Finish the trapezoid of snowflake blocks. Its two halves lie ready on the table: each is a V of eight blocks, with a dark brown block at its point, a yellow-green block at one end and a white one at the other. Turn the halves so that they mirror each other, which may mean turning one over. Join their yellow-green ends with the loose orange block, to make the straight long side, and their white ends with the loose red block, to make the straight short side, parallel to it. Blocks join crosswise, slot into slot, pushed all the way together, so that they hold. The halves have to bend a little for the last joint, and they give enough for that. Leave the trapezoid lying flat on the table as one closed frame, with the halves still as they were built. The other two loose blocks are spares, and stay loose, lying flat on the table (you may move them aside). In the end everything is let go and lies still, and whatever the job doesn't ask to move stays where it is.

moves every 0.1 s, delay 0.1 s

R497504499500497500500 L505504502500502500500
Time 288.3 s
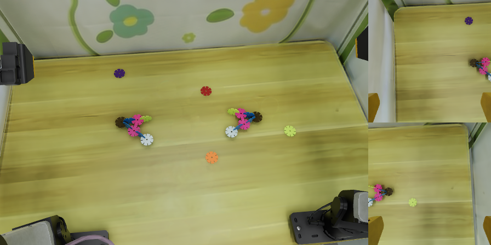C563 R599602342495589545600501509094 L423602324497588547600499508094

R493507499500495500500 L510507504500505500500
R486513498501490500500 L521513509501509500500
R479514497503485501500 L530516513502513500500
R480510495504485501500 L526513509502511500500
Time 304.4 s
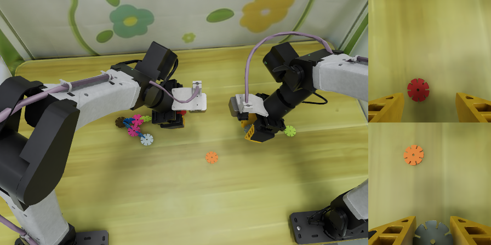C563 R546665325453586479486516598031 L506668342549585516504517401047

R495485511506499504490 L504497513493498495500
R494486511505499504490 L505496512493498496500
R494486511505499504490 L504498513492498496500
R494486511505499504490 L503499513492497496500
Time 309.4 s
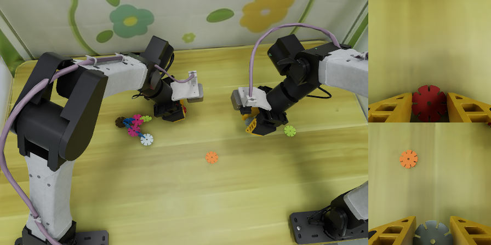C563 R545661328450585483485511598031 L507678348553585504509500400031

L500501499499499501492
L499501499499499501492
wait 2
L500496499
L500492499
L498482497504501500490
L498472495507502500490
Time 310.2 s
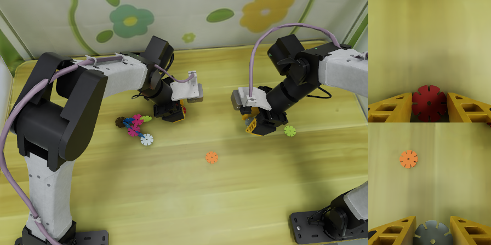C563 R545661328450585483485511598031 L506678347552585503510498400031

R496498498498500501490 L497461490514504499490
R493496497496500501490 L498451489520506497490
R485491494491500503490 L500444487527509495490
R476487491487500504490 L501444485529511495490
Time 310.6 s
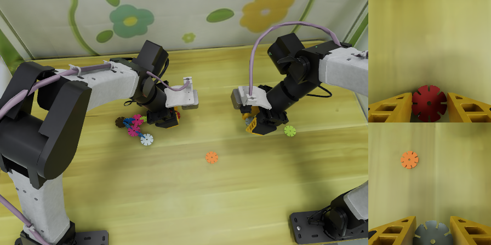C563 R544659328450585481485514598031 L502671340551585511508509401031

R467482487482500506490 L499448482529511496490
R462478486479501507490 L498450481529511497490
R459476485477502508490 L498451480529511497490
R458476485476502508490 L498451480529511497490
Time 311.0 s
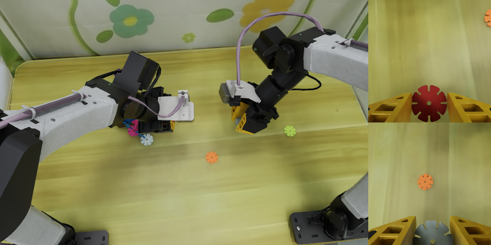C563 R534653324448577464483532593031 L499659331555579528500533406031

R458475484475502508490 L497451480530511497490
R458475485475502509490 L497452480530511498490
R459475485476503509490 L499455482527510498490
R459475486476503508490 L502459485525509498490
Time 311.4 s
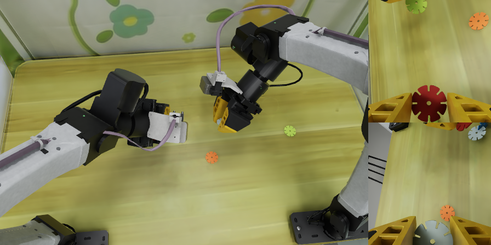C563 R521645320443563447481552583031 L497647323559569541492556417031

R467480489480502507490 L505468491519507498490
R475486493485502506490 L507476495514505499490
R483491495490502504490 L508480499510504499490
R486493496492502503490 L508481500509503498490
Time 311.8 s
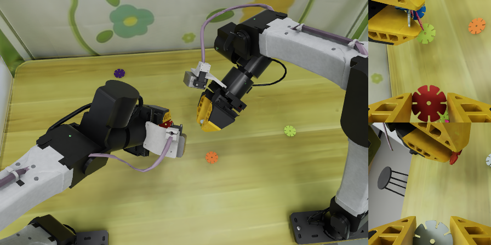C563 R513640317440552439479563575031 L498643319561565545488564424031

R490495496493501502490 L507481501509502498490
R492498497494501501490 L509481501508502497490
R492500497495500501490 L511482501507502497490
R493500497496500501490 L510483502506502497490
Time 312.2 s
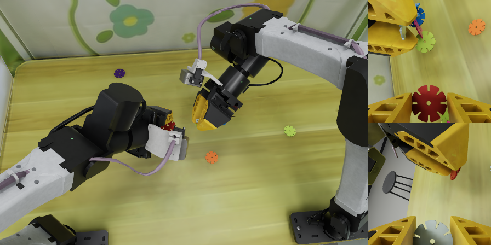C563 R511639317439549438479566573031 L499643319561564546487566426031

R494501497497500501490 L510484502506502497490
R496501498497500501490 L510484503506501497490
R497501498497500501490 L509484503505501497490
R497501498 L507485504504501497490
